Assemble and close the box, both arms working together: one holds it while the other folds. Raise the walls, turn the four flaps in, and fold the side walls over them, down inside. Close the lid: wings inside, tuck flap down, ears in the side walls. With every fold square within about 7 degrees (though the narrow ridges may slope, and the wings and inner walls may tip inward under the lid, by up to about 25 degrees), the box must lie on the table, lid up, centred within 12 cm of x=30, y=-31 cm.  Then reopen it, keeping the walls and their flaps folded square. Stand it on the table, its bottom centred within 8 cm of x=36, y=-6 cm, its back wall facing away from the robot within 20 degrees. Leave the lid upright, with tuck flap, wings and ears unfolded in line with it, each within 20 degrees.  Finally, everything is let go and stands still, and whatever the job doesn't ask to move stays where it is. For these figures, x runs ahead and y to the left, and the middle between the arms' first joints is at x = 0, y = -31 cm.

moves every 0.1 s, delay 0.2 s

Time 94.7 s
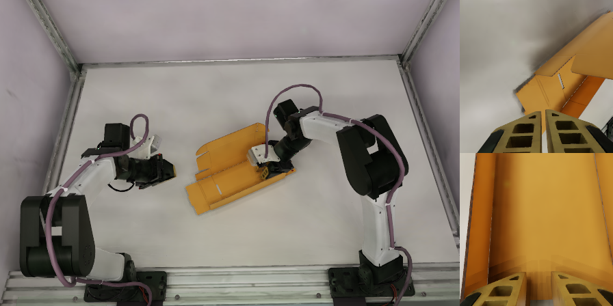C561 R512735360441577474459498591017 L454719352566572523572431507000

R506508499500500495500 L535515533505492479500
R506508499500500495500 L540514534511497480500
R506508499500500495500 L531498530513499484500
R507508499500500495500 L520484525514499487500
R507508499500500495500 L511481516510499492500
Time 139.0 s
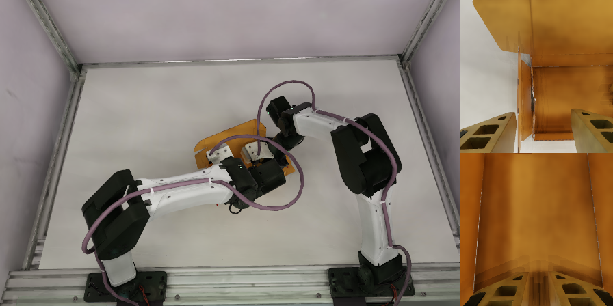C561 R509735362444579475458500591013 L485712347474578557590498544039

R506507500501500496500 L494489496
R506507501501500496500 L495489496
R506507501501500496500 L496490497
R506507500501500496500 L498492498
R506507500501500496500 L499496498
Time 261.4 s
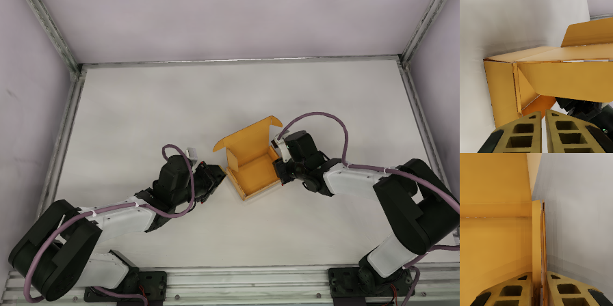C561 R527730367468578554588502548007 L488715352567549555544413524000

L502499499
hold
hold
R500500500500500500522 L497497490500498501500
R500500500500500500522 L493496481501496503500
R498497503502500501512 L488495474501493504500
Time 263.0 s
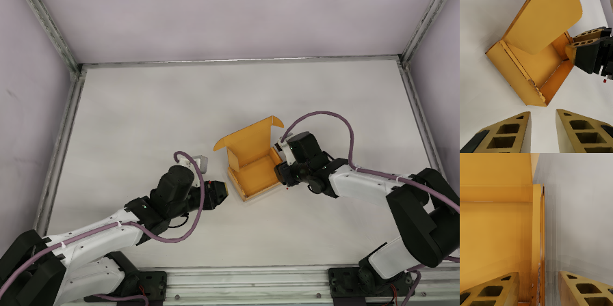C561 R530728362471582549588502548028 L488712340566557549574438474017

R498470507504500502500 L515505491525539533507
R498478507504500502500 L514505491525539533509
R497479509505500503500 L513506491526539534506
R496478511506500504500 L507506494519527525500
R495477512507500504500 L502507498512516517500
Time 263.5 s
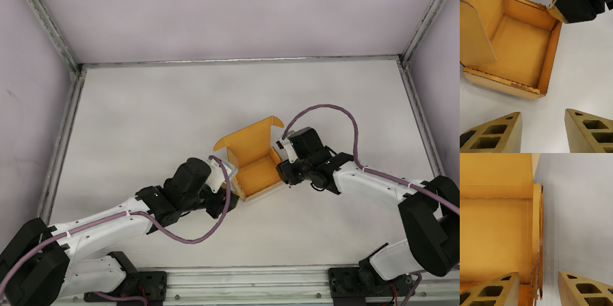C561 R531724361473584547587501548028 L494712337564567537564481426032

R495479511506500504500 L498507502506506511500
R496484508505500503500 L499504503503502507500
R498492505503500502500 L501502504502500505500
R499498502 L502501505501499504500
R499500501 L503500504501499503500
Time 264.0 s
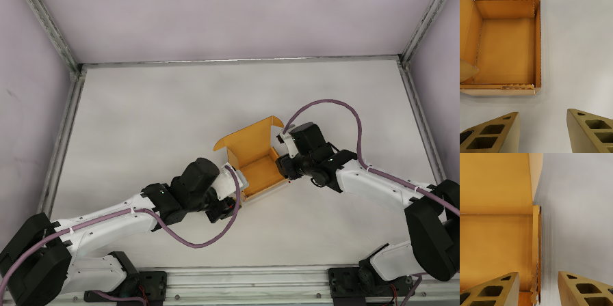C561 R530719363471581551587501548028 L495713335560573534550499413033

L502500502
hold
hold
hold
hold
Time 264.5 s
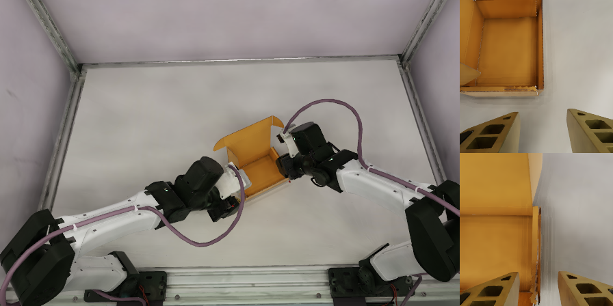C561 R530718363470581551587501548028 L495713335557574535549502413033

hold
hold
hold
hold
R501502499
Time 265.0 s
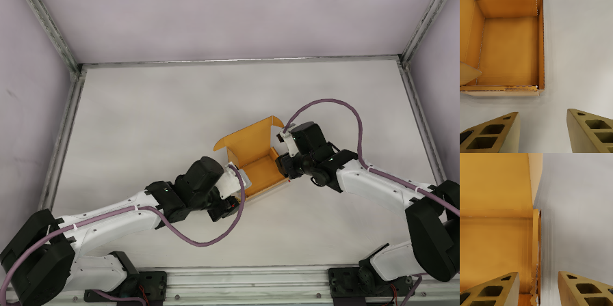C561 R530718364470580552587502549028 L495713336557574535550502413033

R501502498
R509500497495505498495 L513504506499502501500
R517498495492510496500 L527508511498504503500
R517497495492510496500 L525508511499503503500
R520497496490512496495 L527508512499502503500
R525498496488514495495 L528508515500501502500
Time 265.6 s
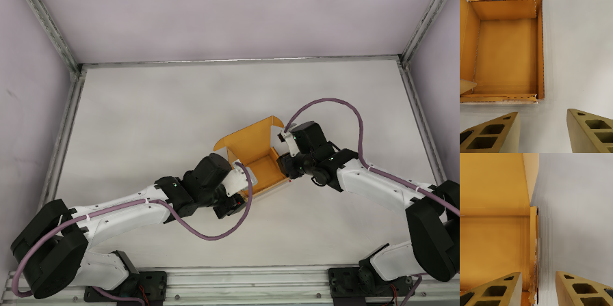C561 R531718364471581550589502546024 L500715338555577532548502412033

R527500496487514494500 L530509517500500502500
R531503494484515493495 L525515515499500503500
R534507491481516492495 L520516513499499504500
R536511489479517491495 L514516511
R535514487478516491495 L508515507
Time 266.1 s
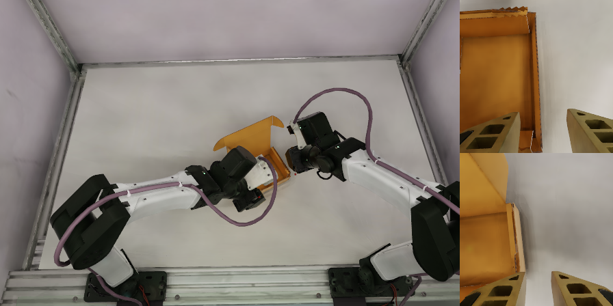C561 R536715364477585547593505536017 L510720342553580528546501411033

R529515485479513491495 L502513503
R526513485481512492495 L502510503501499498495
R523512485483510493500 L501510503501499498495
R521511486485510493500 L500511501501500499492
R519510487486509493500 L497514500500499500495
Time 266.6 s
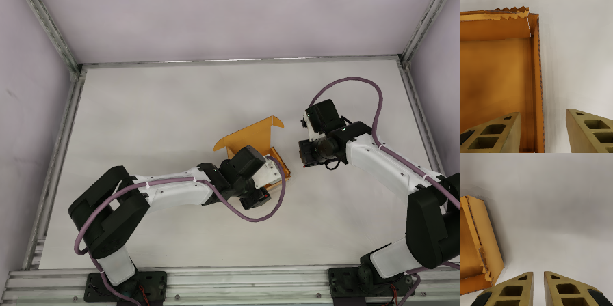C561 R546716365488593535598506519005 L514724345551582528546502411031

R517510488486508494496 L496514499500499500493
R518509488486508494500 L495514498499500500495
R519509488486508494500 L495513498
R515509488487506494500 L495512498
R512508488489504494500 L494512499
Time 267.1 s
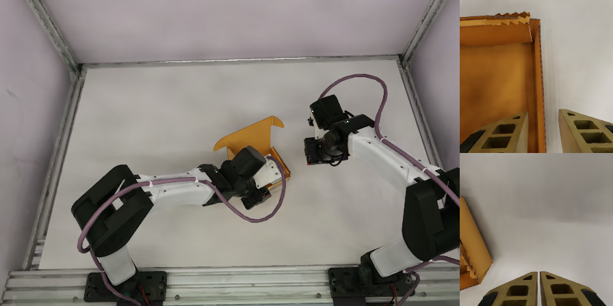C561 R551716364492596528599505511000 L515725346552581529546502411020

R509508488490503495508 L494512498
R509507488491503495500 L493511498
R508507489492503495500 L494510498
R508507490492503495500 L497505500
R508507491493503496500
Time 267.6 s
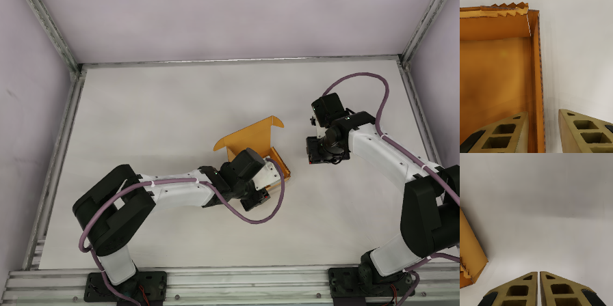C561 R552716364494597525600504509000 L514728345551581529546502411020

R507505492494502496500
R506502494497501497500
R503500496
R501500498
hold
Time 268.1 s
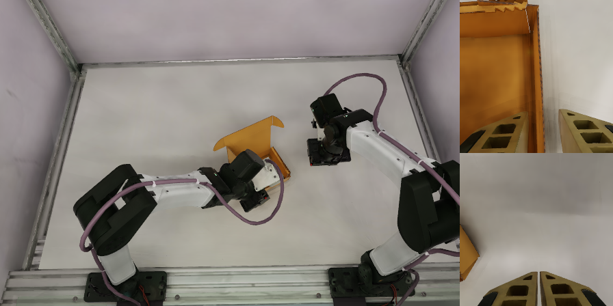C561 R554718362498598519600501506000 L514728345551581529546502411020

hold
hold
L499500501500499500495
L498501502499499500495
L498501503499499500494
L498501504498499499494
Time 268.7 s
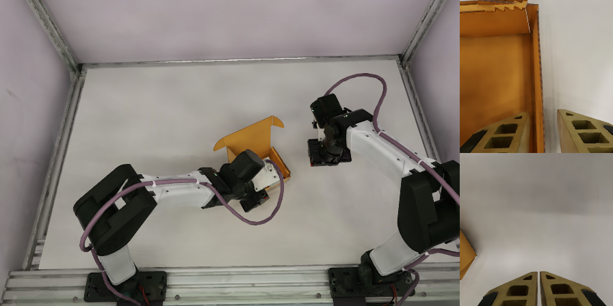C561 R554718362499598519600500506000 L514728345551581529546502411018

L498501504497499499495
L498500503496500498495
L500499502497500498495
L501499501497501498495
hold
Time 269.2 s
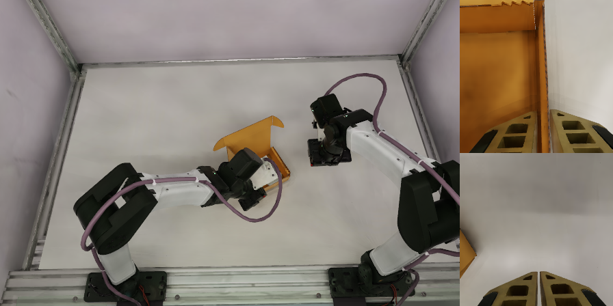C561 R554718362499598519600500506000 L513729346551581528547501412005

L502499500
L502499500
L502499499499500499507
L502499500
L502499500
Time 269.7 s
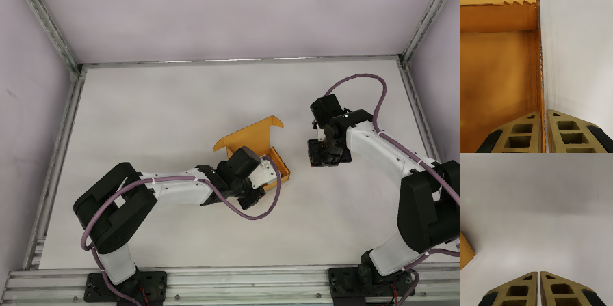C561 R554718361499598518600500506000 L512729346552581527547499412002

L502499500
hold
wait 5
L498499498500504501500
L495498496500508501500
L490498492500514501500
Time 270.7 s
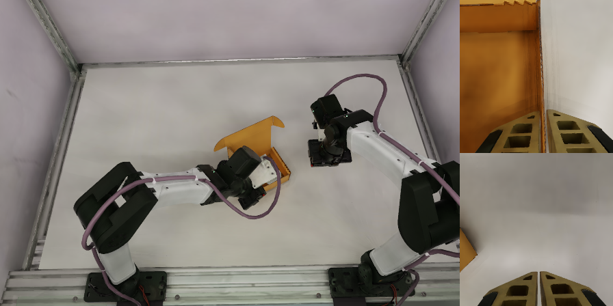C561 R554718361499598519600500506000 L513729346553581526547498412002

L485498489501519501500
L485499490501517501500
L484499488502516502500
L483499486502516502500
L481499485502516503500
